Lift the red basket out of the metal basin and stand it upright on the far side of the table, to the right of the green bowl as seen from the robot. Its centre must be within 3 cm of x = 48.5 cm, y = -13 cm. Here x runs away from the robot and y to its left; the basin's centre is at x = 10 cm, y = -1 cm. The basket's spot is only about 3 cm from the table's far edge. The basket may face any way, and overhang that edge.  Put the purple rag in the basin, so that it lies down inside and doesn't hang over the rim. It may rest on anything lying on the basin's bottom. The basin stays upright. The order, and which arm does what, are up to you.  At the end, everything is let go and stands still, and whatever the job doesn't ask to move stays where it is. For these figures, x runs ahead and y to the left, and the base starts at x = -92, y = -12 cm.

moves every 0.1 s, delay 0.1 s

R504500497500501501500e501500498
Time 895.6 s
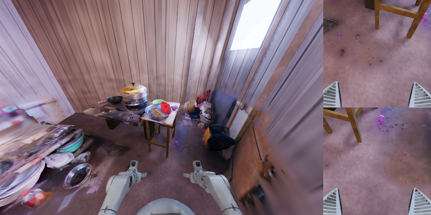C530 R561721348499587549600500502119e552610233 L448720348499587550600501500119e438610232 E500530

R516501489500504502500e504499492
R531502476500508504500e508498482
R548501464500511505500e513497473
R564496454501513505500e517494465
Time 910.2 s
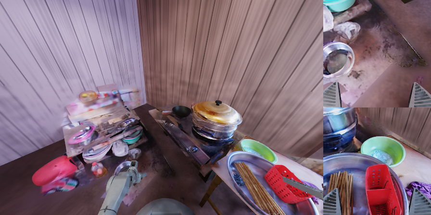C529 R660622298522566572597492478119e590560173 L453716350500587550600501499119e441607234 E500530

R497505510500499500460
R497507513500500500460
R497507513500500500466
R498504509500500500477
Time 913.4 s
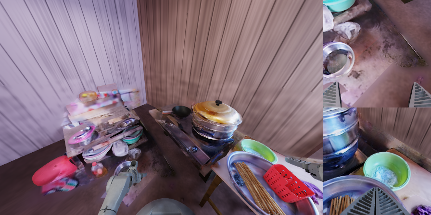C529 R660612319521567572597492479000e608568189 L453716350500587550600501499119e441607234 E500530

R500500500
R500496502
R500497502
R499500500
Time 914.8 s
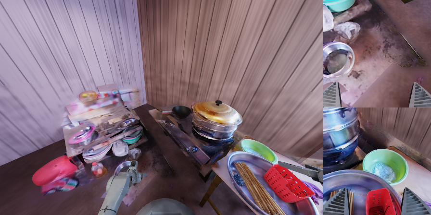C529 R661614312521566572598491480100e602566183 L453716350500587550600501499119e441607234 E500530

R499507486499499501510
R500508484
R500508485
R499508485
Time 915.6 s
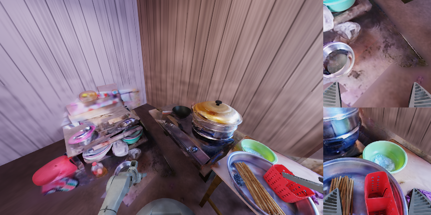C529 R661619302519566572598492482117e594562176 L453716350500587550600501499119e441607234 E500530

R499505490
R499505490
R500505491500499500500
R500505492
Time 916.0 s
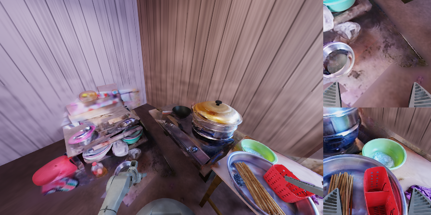C529 R661620299519566572598492482117e592561174 L453716350500587550600501499119e441607234 E500530

R499504492
R499504493
R499504493
R499503494
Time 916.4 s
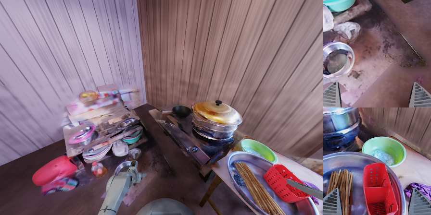C529 R661622297519566573598492482117e590560173 L453716350500587550600501499119e441607234 E500530

R499503494
R499503495
R499503495
R499503495
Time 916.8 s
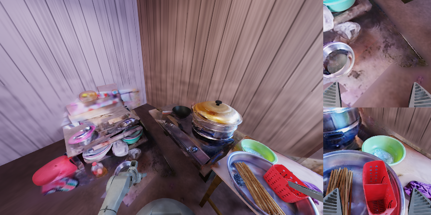C529 R661622295519566573598492482117e588560173 L453716350500587550600501499119e441607234 E500530

R499503496500499500500
R499502496
R499502496
R499502496
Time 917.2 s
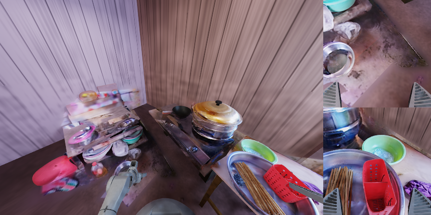C529 R661623294519566573598492483117e587560172 L453716350500587550600501499119e441607234 E500530

R498502496
R498503496
R498503496
R499502496
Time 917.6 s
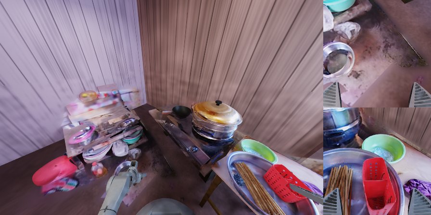C529 R661623293519566573598492483117e587560172 L453716350500587550600501499119e441607234 E500530

R499502496
R499502496
R499502497
R499502497
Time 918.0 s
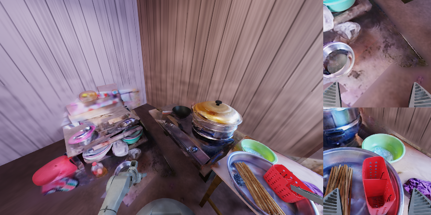C529 R661624292519566573598492483117e586559171 L453716350500587550600501499119e441607234 E500530

R498502498
R498502498
R499501499
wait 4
R497500505499499500460
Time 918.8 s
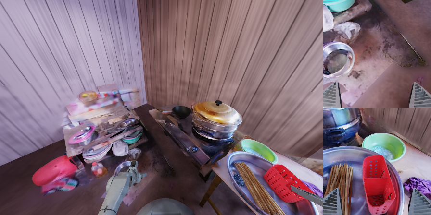C529 R661624292518566573598492483117e586559171 L453716350500587550600501499119e441607234 E500530

R495500511499500500460
R495500514500501500460
R495499516501500501467
R494499516500500501478
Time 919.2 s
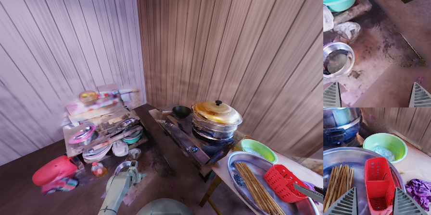C529 R660624295518567572598491483053e588560172 L453716350500587550600501499119e441607234 E500530

R495499516
R496499511
R496499511
R495499514
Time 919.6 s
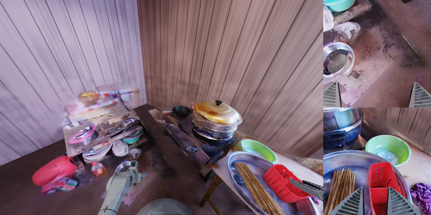C529 R658624300518567572598492483040e591562174 L453716350500587550600501499119e441607234 E500530

R494499516501501500500
R494499516
R493499516500501501500
R494499517
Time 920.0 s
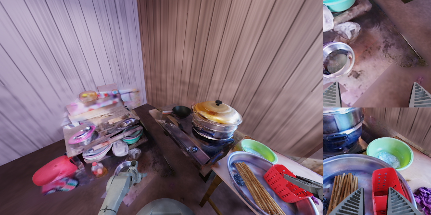C529 R656624305519567572598492482040e593565177 L453716350500587550600501499119e441607234 E500530

R496498511
R498504507
R500511506
R504511507
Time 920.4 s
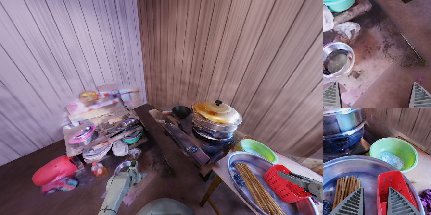C529 R654626308518568571598493482040e595567179 L453716350500587550600501499119e441607234 E500530

R504509507
R504507506
R504506506
R503506507
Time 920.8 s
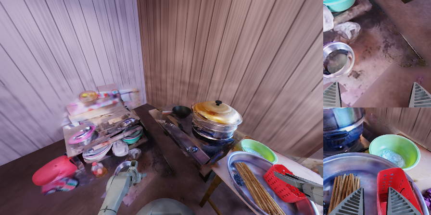C529 R655631310518568571598493482040e595569181 L453716350500587550600501499119e441607234 E500530

R503505507
R503504507
R503504506
R503503505
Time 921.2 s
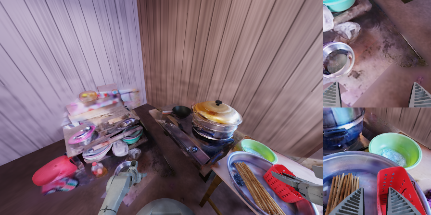C529 R655634311518568571598493482040e596570182 L453716350500587550600501499119e441607234 E500530

R503502505
R503502506
R503502506
R503501505
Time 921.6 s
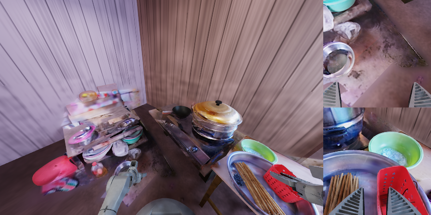C529 R656636313518568571598493482040e596571183 L453716350500587550600501499119e441607234 E500530

R503501505
R503501505
R503500505
R502500504
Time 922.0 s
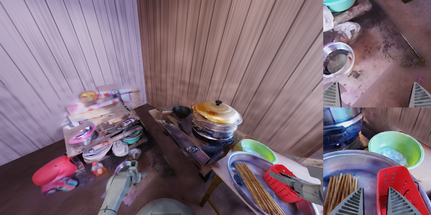C529 R656637314518568571598493482040e597572184 L453716350500587550600501499119e441607234 E500530

R502500504
R502500504
R503500503
R503500503
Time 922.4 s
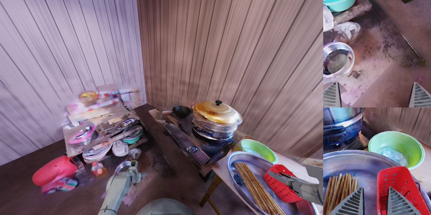C529 R656638314518567572598493482040e597572184 L453716350500587550600501499119e441607234 E500530

R502500504
R501501504
R502501504
R502500503
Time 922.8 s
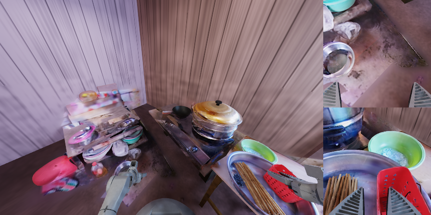C529 R656639315518567572598493482040e597573185 L453716350500587550600501499119e441607234 E500530

R503500503
R503501503
R502501504
R502500503
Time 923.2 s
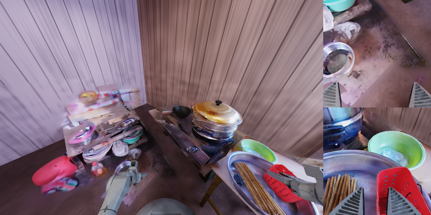C529 R657639316518567572598493482040e597573185 L453716350500587550600501499119e441607234 E500530

R502499502
R502499501
R502499501
R502499502
R501499501
hold
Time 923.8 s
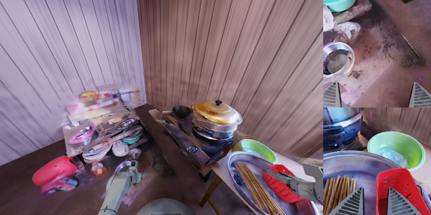C529 R657639316519567572598492482040e598573186 L453716350500587550600501499119e441607234 E500530

hold
hold
R500500500500500500461
R500500500500500500461
R500500500500500500482
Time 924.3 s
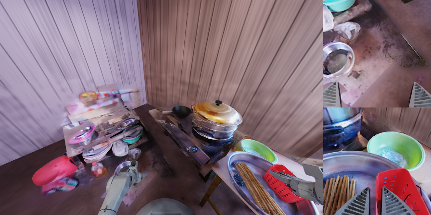C529 R657639316519567572598492482012e598573186 L453716350500587550600501499119e441607234 E500530

hold
hold
hold
R500494500500501500496
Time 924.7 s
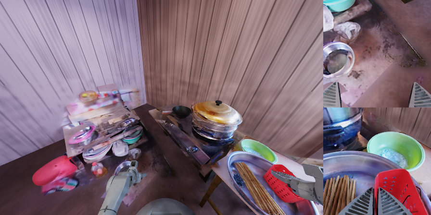C529 R657639316519567572598492482005e598573186 L453716350500587550600501499119e441607234 E500530

R500488500500502499496
R500479501
R499473501
R500466503
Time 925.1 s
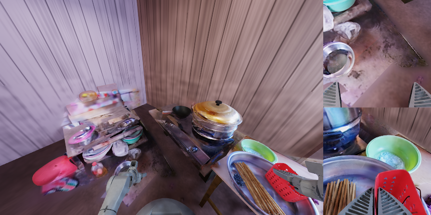C529 R658633316521567571598491480005e599573186 L453716350500587550600501499119e441607234 E500530

R500461505
R503459513
R506460519
R503476514
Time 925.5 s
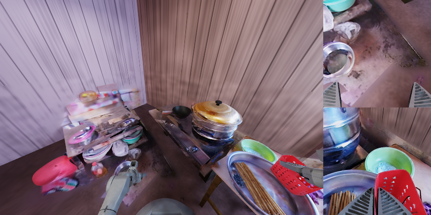C529 R659617319521567571598492479005e605572189 L453716350500587550600501499119e441607234 E500530

R501492506e506496503
Re501496497
hold
hold
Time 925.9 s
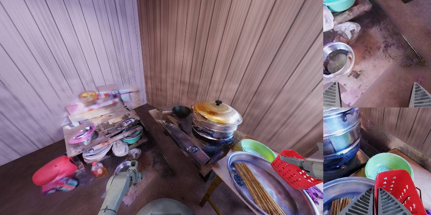C529 R659614321520567571598491480005e609571193 L453716350500587550600501499119e441607234 E500530

hold
hold
hold
hold
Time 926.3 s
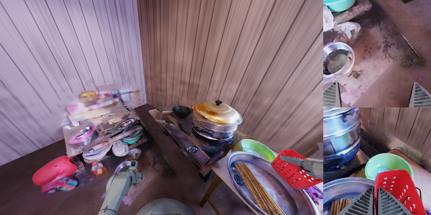C529 R660613321521567571598491480005e609571193 L453716350500587550600501499119e441607234 E500530

hold
R503499501501500500496e499502500
R514498505503502500496e499506505
R528497509504504499496e500513512
R539495514506506499496e501520520
R549494519508508499496e501524528
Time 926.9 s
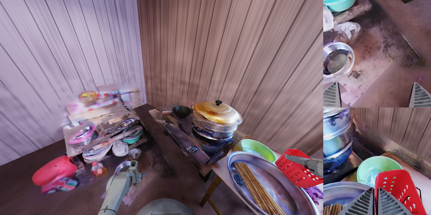C529 R669613323525564573596491475005e609574196 L453716350500587550600501499119e441607234 E500530

R557495521509509498496e501527535
R562497521509510498496e501528542
R564500522508510499496e502527549
R563505523507510500496e503524555
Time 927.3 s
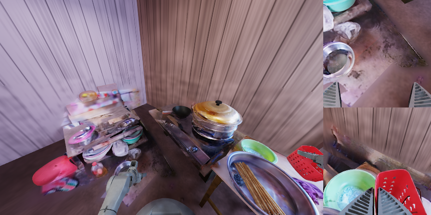C529 R694613328537556574592491461005e609584210 L453716350500587550600501499119e441607234 E500530

R559510525507510500496e502521560
R552514528505509501496e501516563
R544518531503507502496e502510566
R537519534502505502496e502503567
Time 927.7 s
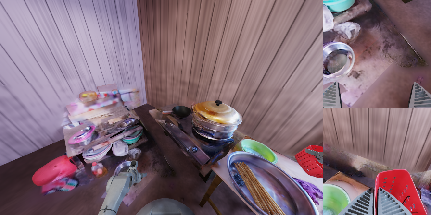C529 R718621335548552570585492448005e610591233 L453716350500587550600501499119e441607234 E500530

R528520537501504503496e502497567
R519519540499503503496e502491565
R511516542498501503496e502485562
R504512542497499503496e502480557
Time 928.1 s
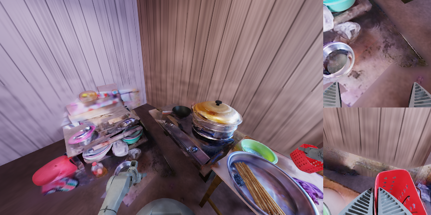C529 R730632347550556565582493443005e611590258 L453716350500587550600501499119e441607234 E500530

R499509541497497503496e502477552
R496505538497497503496e502475546
R493502534496497503496e502475539
R491499530497496502496e501477532
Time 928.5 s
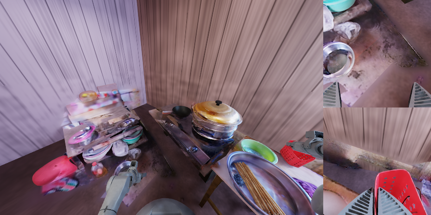C529 R730639360546563562584492446005e612582277 L453716350500587550600501499119e441607234 E500530

R493496524498497502496e501480525
R492497520498497501496e501484518
R496496512e500490511
R497496507e500495505
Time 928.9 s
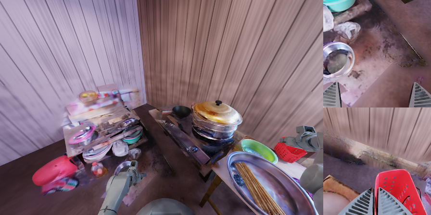C529 R728639367543567561586491449005e612575285 L453716350500587550600501499119e441607234 E500530

R497498505
R498498503
R498498503
R498498503
R499499502
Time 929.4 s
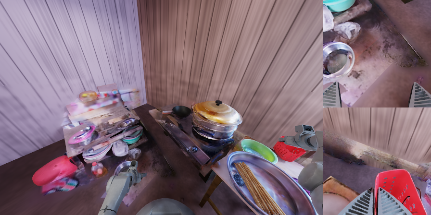C529 R727639368543567561586491450005e612575286 L453716350500587550600501499119e441607234 E500530

hold
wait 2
R499506501
R499512502500500501496
R500512501
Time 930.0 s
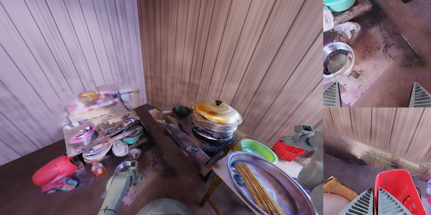C529 R726640368542567561586491450005e612575287 L453716350500587550600501499119e441607234 E500530

R501508501
R502506500
R501503500500500500532
R501500500500500500532
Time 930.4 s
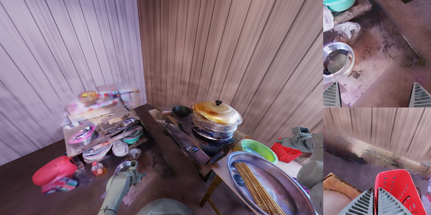C529 R726644369542567561586491450010e612574287 L453716350500587550600501499119e441607234 E500530

R501499501501500500522
R501499501
hold
hold
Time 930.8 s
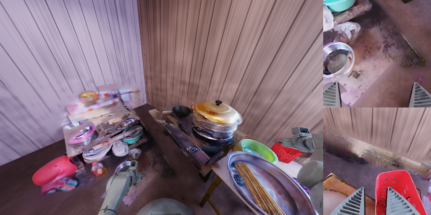C529 R726644369542567561587492451035e612574287 L453716350500587550600501499119e441607234 E500530

hold
R498490494
R495480489
R490474482
R488470478
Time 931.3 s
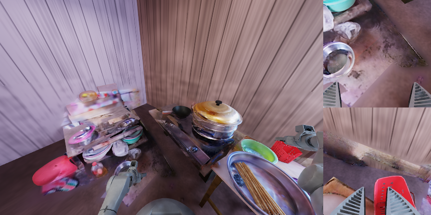C529 R725637367542566563587492450035e612577285 L453716350500587550600501499119e441607234 E500530

R487465474498501500540
R485463471498501500540
R491479480499500500540
R499496490499500500540
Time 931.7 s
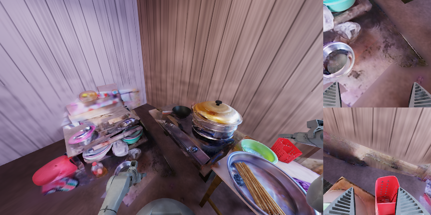C529 R720622359542566562586492450078e611582278 L453716350500587550600501499119e441607234 E500530

R500503496499500501535
R499502497499500501517
R499503498499500500505
R498503499
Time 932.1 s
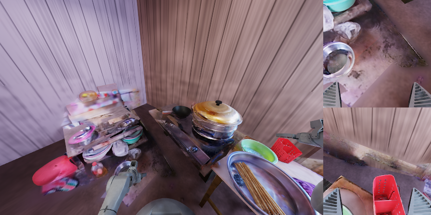C529 R720621357542567562586492450117e612582276 L453716350500587550600501499119e441607234 E500530

R499502499
R500502499
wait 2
R504498497501502500500e499500503
R516491492503507499500e496498509
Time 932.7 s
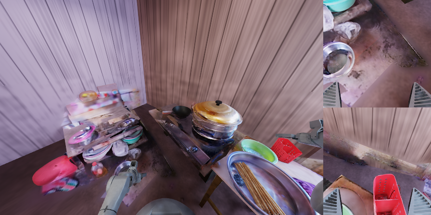C529 R720622357542567561586491450117e612582277 L453716350500587550600501499119e441607234 E500530

R529482486505514499500e493494519
R537478477507520499500e490491528
R537482466508525500500e486487534
R530494456507528503500e482483539
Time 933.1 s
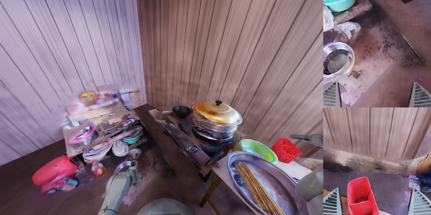C529 R734616345557563553572492431117e609580284 L453716350500587550600501499119e441607234 E500530

R516510450506529507500e481477542
R498526450505529511500e479472543
R476540455502527515500e478468542
R457547463500524517500e478466539
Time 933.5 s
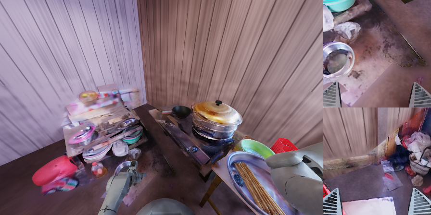C529 R738625318568568526536500407117e601572299 L453716350500587550600501499119e441607234 E500530

R443548473498520518500e478465534
R436544484497515518500e479466529
R439535493497511515500e482470523
R450523499498507512500e485476517
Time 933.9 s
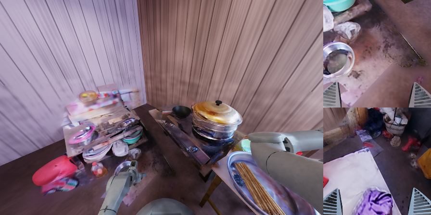C529 R715645303553584504508499400117e594560312 L453716350500587550600501499119e441607234 E500530

R468512503499503507500e492484510
R488503504e496492505
R498500504
R501499502
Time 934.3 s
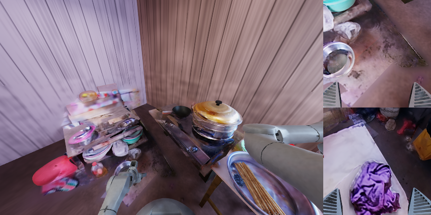C529 R704650303546589500504498400117e590554316 L453716350500587550600501499119e441607234 E500530

R501499502
R501499502
R501499502
hold
hold
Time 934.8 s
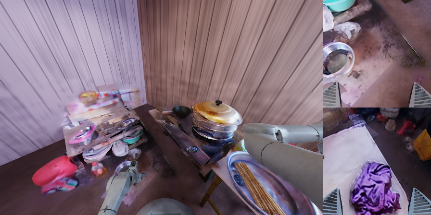C529 R704649303546589500504498400117e590554316 L453716350500587550600501499119e441607234 E500530

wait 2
R502505502
R504511503
R506513505e509485502
R507512504e510482502
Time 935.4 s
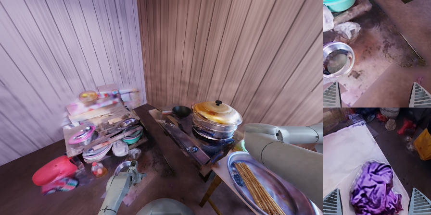C529 R704653303545589500503498400117e591553316 L453716350500587550600501499119e441607234 E500530

R508507510
R507510507
R504507504
R505507501
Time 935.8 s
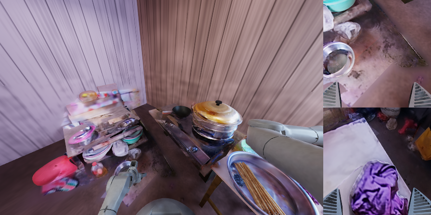C529 R707657305546589500504498400117e594550316 L453716350500587550600501499119e441607234 E500530

R506511500e511495497
R508513499e512495496
R510509502
R506505501
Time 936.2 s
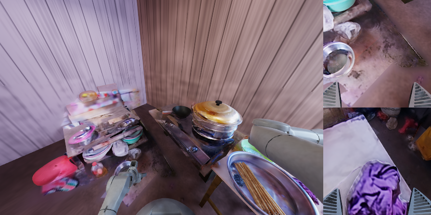C529 R709662305546589500504498400117e597549314 L453716350500587550600501499119e441607234 E500530

R504506500
R505510499
R504507498500500500460
R503502497500500500460
